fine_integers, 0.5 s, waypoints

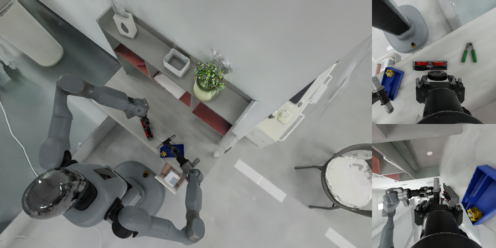R 410 -62 131, 20 98 -7, -15 -4 -99, 22. L 446 144 115, 0 -1 -100, 48 88 -1, 72. Camera 288 -314 1611, 20 15 -97, 62 -79 0
41030,-6180,13055,-16177,2768,-462,2188,44568,14358,11493,7785,30431,-100,7153

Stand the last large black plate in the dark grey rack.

41023,-6177,13066,-16171,2770,-460,0,44697,14881,11481,7806,30464,-12,3032
